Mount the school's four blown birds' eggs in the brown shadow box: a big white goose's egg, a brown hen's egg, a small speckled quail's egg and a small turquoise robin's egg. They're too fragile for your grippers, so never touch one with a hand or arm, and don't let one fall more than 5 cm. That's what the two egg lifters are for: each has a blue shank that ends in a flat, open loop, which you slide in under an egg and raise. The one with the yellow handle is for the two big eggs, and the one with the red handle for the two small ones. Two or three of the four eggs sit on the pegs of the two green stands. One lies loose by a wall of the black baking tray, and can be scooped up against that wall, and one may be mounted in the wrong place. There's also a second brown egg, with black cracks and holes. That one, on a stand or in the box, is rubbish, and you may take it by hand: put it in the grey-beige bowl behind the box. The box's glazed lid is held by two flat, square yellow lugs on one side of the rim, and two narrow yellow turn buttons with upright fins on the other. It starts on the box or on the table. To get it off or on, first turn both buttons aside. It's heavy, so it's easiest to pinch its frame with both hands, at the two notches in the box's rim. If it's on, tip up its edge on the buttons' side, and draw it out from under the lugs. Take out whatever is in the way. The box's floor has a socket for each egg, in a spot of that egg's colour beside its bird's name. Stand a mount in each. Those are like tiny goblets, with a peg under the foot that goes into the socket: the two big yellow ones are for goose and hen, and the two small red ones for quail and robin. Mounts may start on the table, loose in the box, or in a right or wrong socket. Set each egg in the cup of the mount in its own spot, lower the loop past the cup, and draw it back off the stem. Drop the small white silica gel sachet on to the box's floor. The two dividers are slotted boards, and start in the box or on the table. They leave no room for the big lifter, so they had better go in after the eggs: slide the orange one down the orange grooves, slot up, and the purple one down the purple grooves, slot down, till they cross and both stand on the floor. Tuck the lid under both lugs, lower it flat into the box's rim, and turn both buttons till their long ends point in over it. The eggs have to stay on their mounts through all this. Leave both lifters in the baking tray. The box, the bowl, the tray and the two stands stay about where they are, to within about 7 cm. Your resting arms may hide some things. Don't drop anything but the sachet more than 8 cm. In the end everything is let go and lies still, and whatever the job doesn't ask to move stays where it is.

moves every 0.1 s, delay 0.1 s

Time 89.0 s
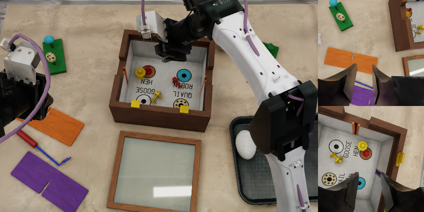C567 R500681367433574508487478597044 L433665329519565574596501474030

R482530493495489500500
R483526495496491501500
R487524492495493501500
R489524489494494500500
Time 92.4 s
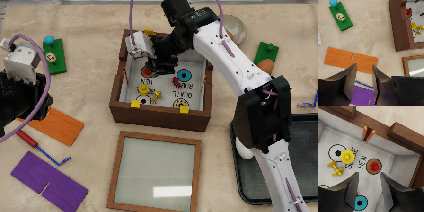C567 R493696364433574495475483595044 L433665329519565574596501474030

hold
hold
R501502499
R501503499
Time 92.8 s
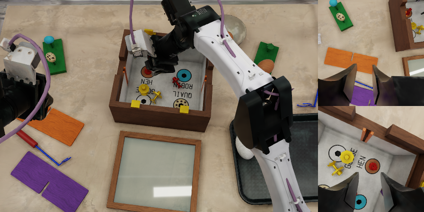C567 R493694364432573496475482595044 L433665329519565574596501474030

R501503500
R500498495498504497500
R498493491496509495500
R497490486494514492500
R495488480492518491500
R495496476490521489500
R497507476488523488500
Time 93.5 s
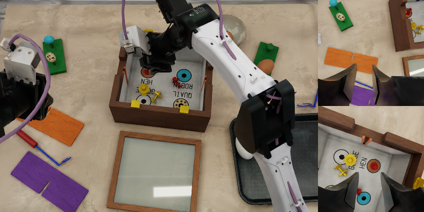C567 R491688361435576501483485597044 L433665329519565574596501474030

R499519479488524487500
R499527482489525487500
R500531484490524488500
R499530488493522490500
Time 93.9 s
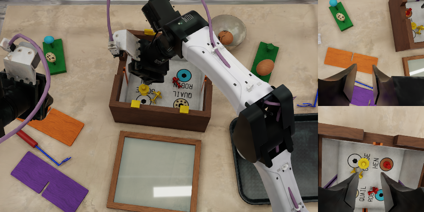C567 R489690354444583504501496600044 L433665329519565574596501474030

R497526495496516493500
R497524501499511496500
R497518505501507498500
R498521504501505498500
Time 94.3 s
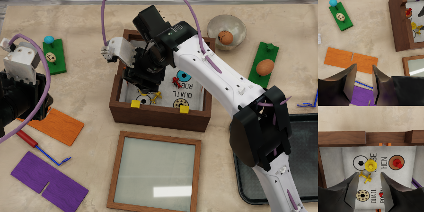C567 R488695351450586507513500599044 L433665329519565574596501474030

R498522502500504498500
R497523502500503498500
R497521501500502498500
R497522500
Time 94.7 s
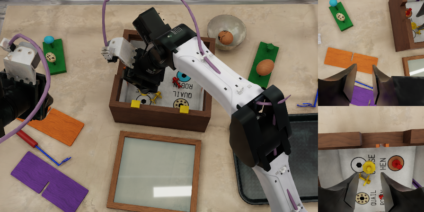C567 R488696352450586509516499599044 L433665329519565574596501474030

R497526499499502498500
R498528499499502497500
R498527499499502497500
R498524500499502497500
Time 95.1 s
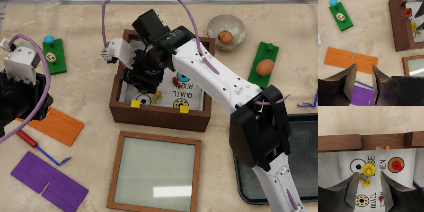C567 R487697352449586509516499599044 L433665329519565574596501474030

R499524499498502497500
R500524498498502497500
R500524498498502497500
R500524498498502497500
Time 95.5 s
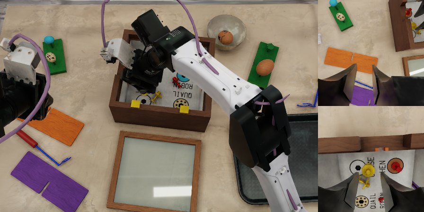C567 R487698352449586510516498599044 L433665329519565574596501474030

R500522498498501497500
R500518499498501498500
R501515500
R502510499
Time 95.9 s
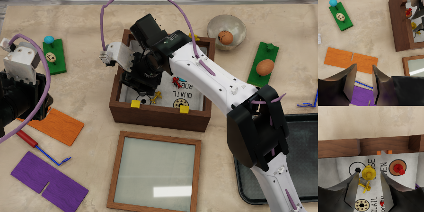C567 R486702352451586510517499599044 L433665329519565574596501474030

R501504500
hold
R500498501
R500498500
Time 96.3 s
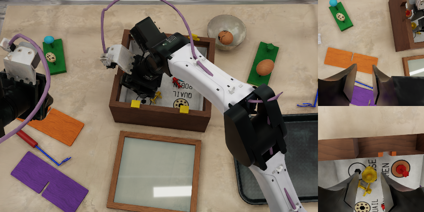C567 R487704352452587509518500598044 L433665329519565574596501474030

R500498500
R500498500
R500498500
R500498501
R500498500
R500498500
R500498500
R500498500
R500498500
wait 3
R500498500500500500477
R500498500500500500477
R500498500500500500484
R500498501500500500492
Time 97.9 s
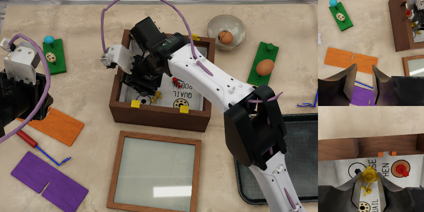C567 R487704352452587509518500598030 L433665329519565574596501474030

R500498501500500500492
R500498501500500500492
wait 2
R499498502
R499499502
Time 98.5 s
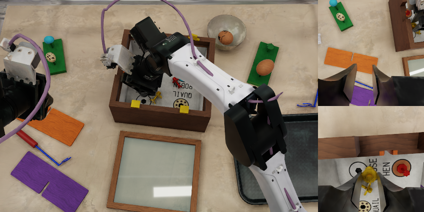C567 R487704351452587508518500598030 L433665329519565574596501474030

hold
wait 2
R503492502 L508496496498502495500
R506482502 L516491492497504491500
R508469501 L525485487496507486500
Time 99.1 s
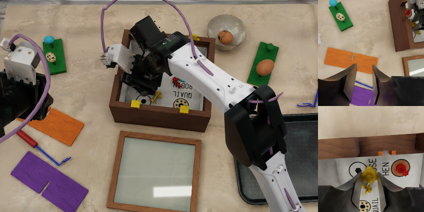C567 R487703352452587509518500598030 L434666329520565573596500473030

R509458499 L531478483495508483500
R511453490504500505490 L533473482495509482510
R512451480507499510490 L533473481495509481510
R512455475507498511490 L528477482495508484508
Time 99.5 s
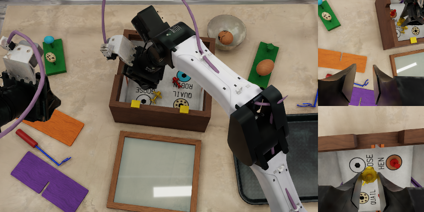C567 R489695352452587510519500598030 L439662326532564570594487469036

R506446478512498516490 L527479482495507484500
R500443483515498520490 L527479482495507484500
R502453481514499520490 L527478482496507485500
R503453480514499521490 L528477482496508485500
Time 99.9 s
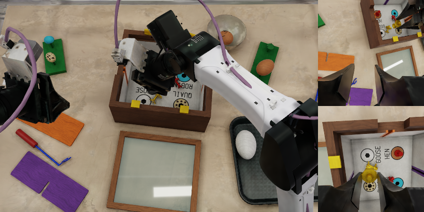C567 R494683343443581515518494598030 L445658323544562565590473465040

R502451481514499522490 L529475481496509484500
R502453482514499521490 L528476482496509485500
R501451480514499522490 L529476481496509484500
R502450478514499522490 L530475480496509484500
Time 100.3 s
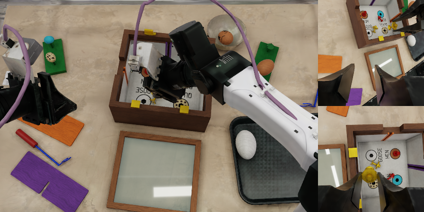C567 R497672336431568523519487597030 L451654320554558561584462462040

R502455478513499521490 L528476481496509485500
R503454477513499521490 L529474481496509484500
R504454477514499522490 L529473481496509484500
R504460478513499520490 L527474481497509485500
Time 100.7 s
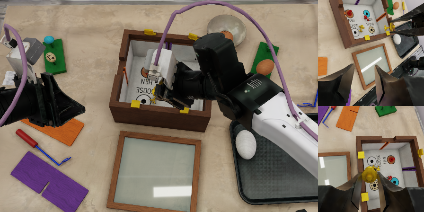C567 R499661329420552530522479595030 L457650316564553555576450459040

R505458476513499521490 L528472481498509484500
R505456475514499521490 L528470482498509483500
R504462477512499519490 L527472484499509484500
R505460475513499520490 L527472484498509484500
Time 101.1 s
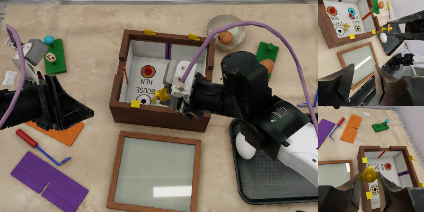C567 R502651321413535535526473593030 L463645312574546550567439457040

R506459474514499521490 L528474483497509483500
R505466475512499519490 L525477484497509485500
R506463472513498520490 L526478482497509484500
R506460470514498522490 L527478482496509484500
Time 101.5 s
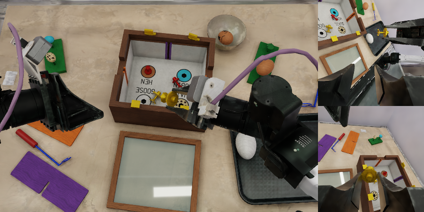C567 R505641315409516538531468589030 L470639310582536545556430455040

R506468474512498519490 L524481483496509485500
R507465472512498520490 L525478483496509485500
R508462472513499521490 L525477483497509484500
R507471475511500518490 L522480484497508486500
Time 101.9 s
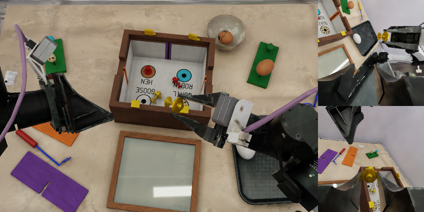C567 R507631306407496536535464586030 L476635306588527539544422455040

R510469473512500520490 L523478483497508485500
R512466474513502522490 L523476483497508484500
R512474480510503519490 L521479485497508486500
R513470478511503520490 L522477483497508485500
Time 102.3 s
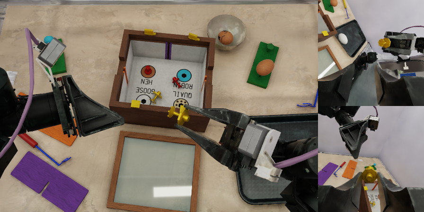C567 R509623297408477532539460583030 L483631302593516532530416456040

R516467478511503522490 L524474483497508483500
R515471478510503521490 L528472480496510481500
R515475481509503519490 L528471481496509480500
R512482490506504515490 L519474489498505484500
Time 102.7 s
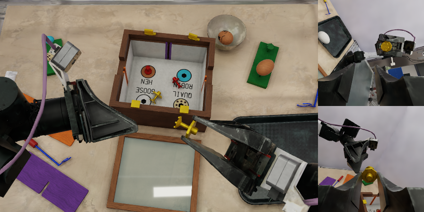C567 R512614289413458526544458579030 L490626297597504523514410458040

R509491499503505510490 L517476492498504486500
R507498504501505506490 L515480495498502488500
R505502505500505504490 L516483494497503488500
R503505505499504502490 L515487495497502490500
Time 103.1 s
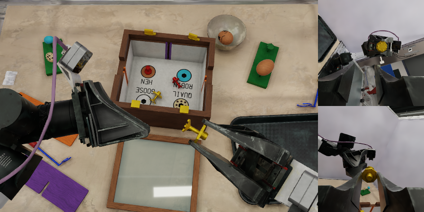C567 R515609285418449525549459577030 L495620293598491517499409459040

R503506505499504502490 L512488498497501491500
R502505503499503501490 L510489498498501492500
R502503502 L509490498498501493500
L509493498498501494500
